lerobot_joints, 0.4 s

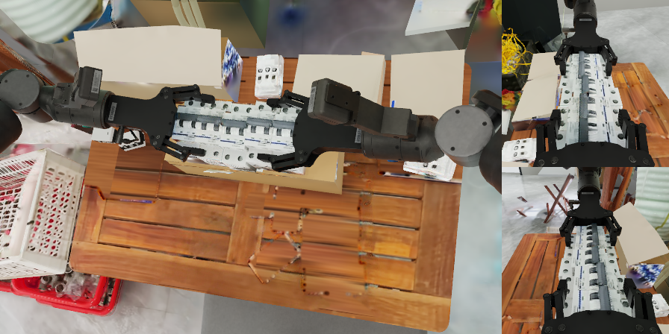R joints 52 42 -100 -73 54 -33 32, 382 -16 170, 13 97 -23, 99 -12 6, 71. L joints -51 38 92 -50 -64 -40 -70, 392 87 170, -10 -97 -23, -99 12 -6, 72. Camera 157 -198 866, 23 28 -93, 7 -96 -27
{"right_j1.pos": 51.8, "right_j2.pos": 42.0, "right_j3.pos": -100.5, "right_j4.pos": -72.9, "right_j5.pos": 54.1, "right_j6.pos": -32.8, "right_j7.pos": 32.2, "right_grip.pos": 98, "left_j1.pos": -50.6, "left_j2.pos": 38.0, "left_j3.pos": 92.3, "left_j4.pos": -50.3, "left_j5.pos": -64.4, "left_j6.pos": -39.6, "left_j7.pos": -70.0, "left_grip.pos": 99}

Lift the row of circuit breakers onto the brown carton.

{"right_j1.pos": 52.0, "right_j2.pos": 42.9, "right_j3.pos": -100.4, "right_j4.pos": -73.8, "right_j5.pos": 54.1, "right_j6.pos": -32.9, "right_j7.pos": 32.5, "right_grip.pos": 100, "left_j1.pos": -50.5, "left_j2.pos": 38.1, "left_j3.pos": 92.0, "left_j4.pos": -49.9, "left_j5.pos": -65.2, "left_j6.pos": -40.0, "left_j7.pos": -71.1, "left_grip.pos": 100}
